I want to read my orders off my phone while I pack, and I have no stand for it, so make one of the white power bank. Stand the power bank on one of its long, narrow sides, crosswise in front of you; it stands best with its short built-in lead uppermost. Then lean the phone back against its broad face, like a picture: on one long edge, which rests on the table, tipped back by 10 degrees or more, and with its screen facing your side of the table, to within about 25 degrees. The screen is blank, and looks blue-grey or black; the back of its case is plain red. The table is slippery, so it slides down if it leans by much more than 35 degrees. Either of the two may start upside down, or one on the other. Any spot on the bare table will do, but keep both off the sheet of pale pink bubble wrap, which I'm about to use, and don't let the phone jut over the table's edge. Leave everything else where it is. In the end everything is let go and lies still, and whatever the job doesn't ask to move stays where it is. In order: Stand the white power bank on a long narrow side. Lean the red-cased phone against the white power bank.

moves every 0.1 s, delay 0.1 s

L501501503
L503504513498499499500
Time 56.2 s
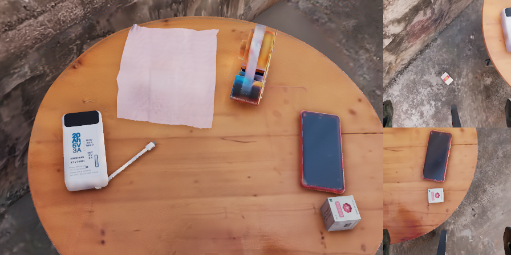C555 R584601323496590544600502506098 L408601313498589546600500505098

L508510528496498497500
L515517545495497496500
L523522559495495496500
L533527568495493496500
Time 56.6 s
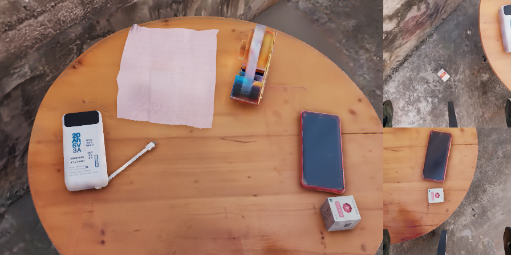C555 R584601323496590544600502506098 L412606321500592539600498504098

L543533573495491497500
L554542572495490498500
L563550567495488499500
L569554558496488501500
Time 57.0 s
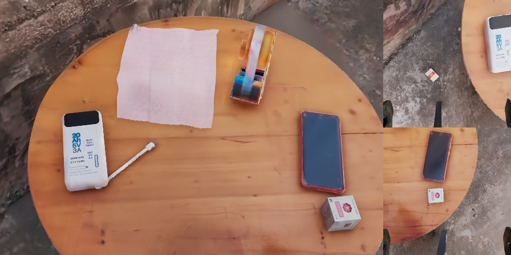C555 R584601323496590544600502506098 L430621343502596529600496506098

L570555549498487502500
L566553538499488502500
L558547528500488502500
L545537520501489502500
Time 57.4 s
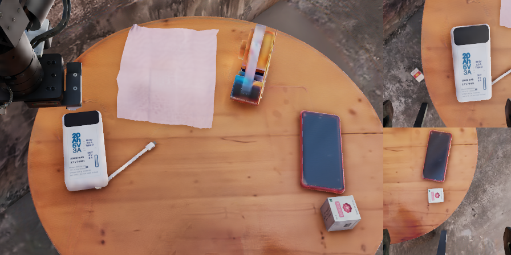C555 R584601323496590544600502506098 L455641355499598522599499511098

L528523514502491502500
L512509509503493502500
L502500507503495502500
L497498506502496501500
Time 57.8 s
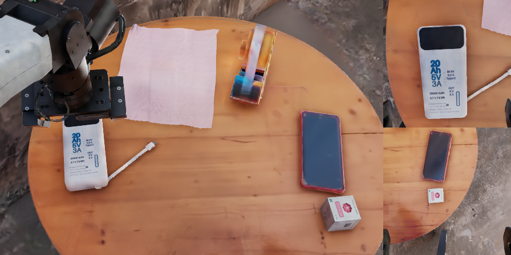C555 R584601323496590544600502506098 L466650357497598521599500516098

L497498504501497501500
L498499503
L498499503
L497501502
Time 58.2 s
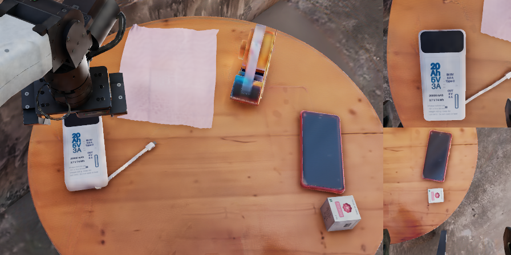C555 R584601323496590544600502506098 L466649358496597523598499518098

L497503500
L498505498
L498503498
L498501498
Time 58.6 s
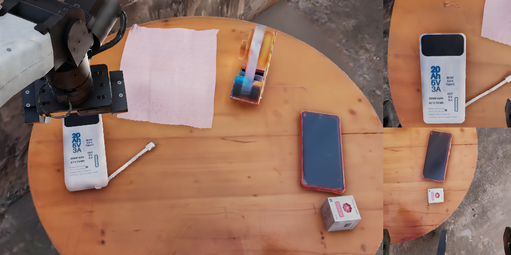C555 R584601323496590544600502506098 L465649359495597523598500519098

L499499498
hold
hold
hold
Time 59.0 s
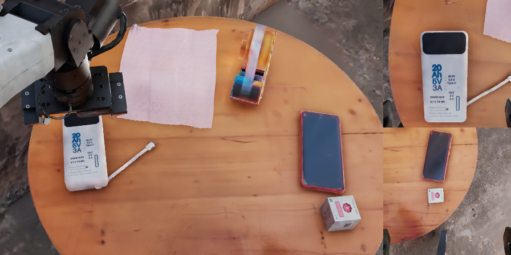C555 R584601323496590544600502506098 L465649359495597522598501519098

L498509500
L497519501
L496532500
L496537501
L498536504503501499500
L501529507505501498500
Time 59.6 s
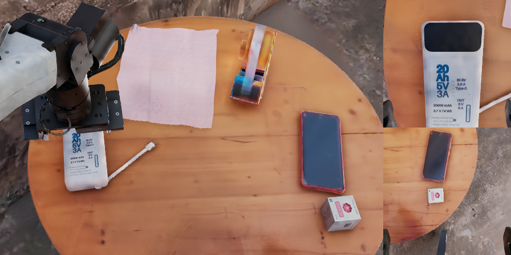C555 R584601323496590544600502506098 L463660357493598518598503520098

L502520509505502498500
L503517508505502498500
L502516507504502499500
L502519503
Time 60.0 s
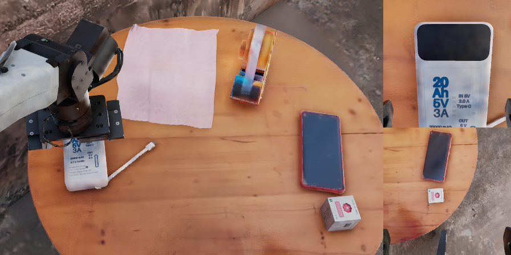C555 R584601323496590544600502506098 L463667358494598521598501520098

L501518502
L501516501
L500516500
L500517499
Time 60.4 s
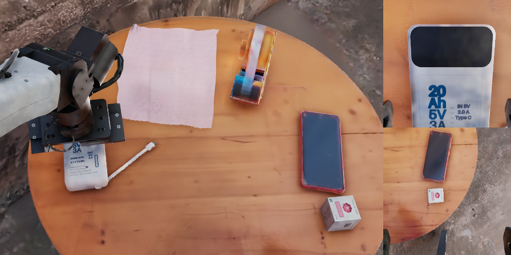C555 R584601323496590544600502506098 L463669359495597523598500520098

L500518499
L500519498
L500518498
L500514498
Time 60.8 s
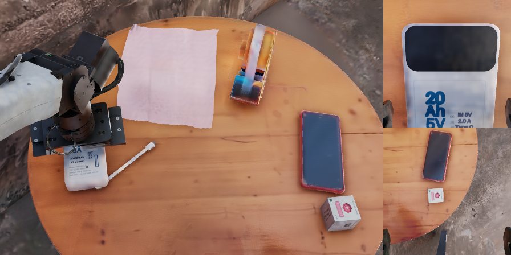C555 R584601323496590544600502506098 L463672359495597523598500520098

L500511498
L500509498
L500509497
L499510497
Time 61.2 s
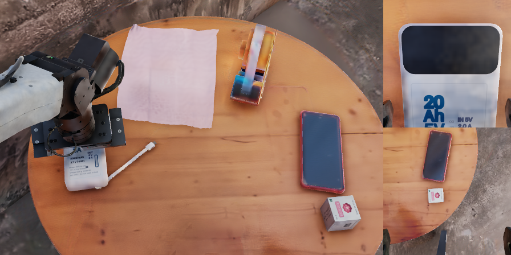C555 R584601323496590544600502506098 L464673359495597524598500520098

L499508497
L500505499
L501502500
hold
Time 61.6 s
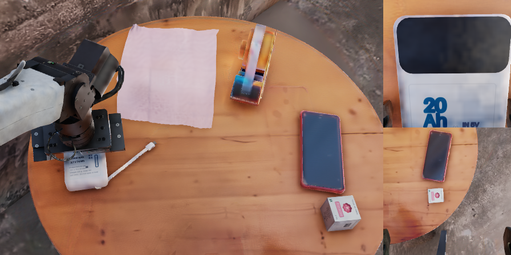C555 R584601323496590544600502506098 L463675358495597523598501519098

hold
hold
hold
L500500499500500500460
L500500499500500500460
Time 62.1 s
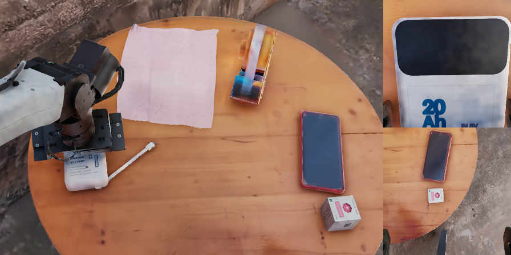C555 R584601323496590544600502506098 L463675359495597523598501519089

L500500499500500500460
L499500499499499500460
L499500499499499500460
L500500499499499500460
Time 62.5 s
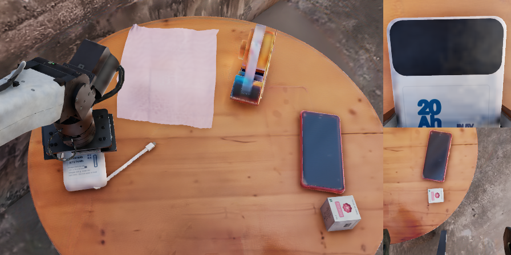C555 R584601323496590544600502506098 L463675359495597523598501519069

R493503507499495502475 L500486499
R487505513498491504475 L500472499
R479508520497485507486 L502457502501499500490
R473507525498481509500 L504444505503498499490
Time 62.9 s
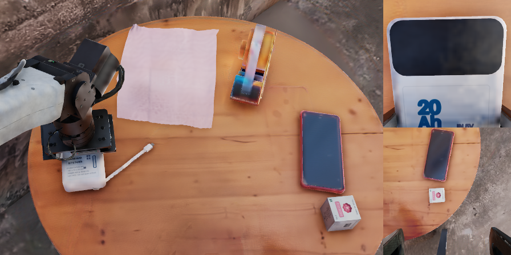C555 R583603325493591541600504508074 L463674357494598520598502519069

R476502518500484508500 L505447510506498498490
R473500518502483510500 L509447514511495498490
R470500518502481511500 L511449514513492498490
R465502523501478513500 L517451517518488498490
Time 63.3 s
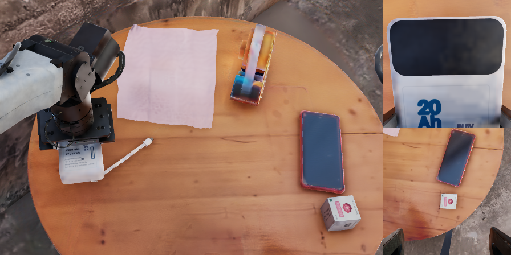C555 R578606331481591537597512522074 L463667358492598519598504521069

R462506525501477514500 L525450523523486497490
R461507524501477515500 L529452527527484495490
R461505521502477515500 L531451530531482493490
R461503521503477516500 L530450532533480491490
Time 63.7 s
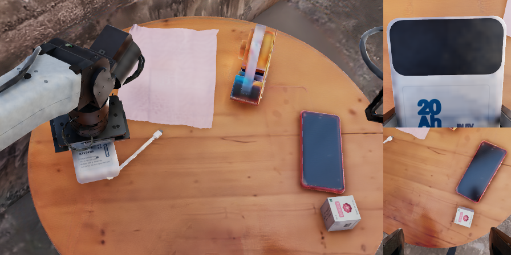C555 R569611340464588530589523539074 L469665358488596527595503531069

R460503520503477517500 L529450531534479490490
R460504519503478518500 L528448529534479488490
R460504518503478519500 L529445528535479487490
R460504517504479520500 L529441527535479485490
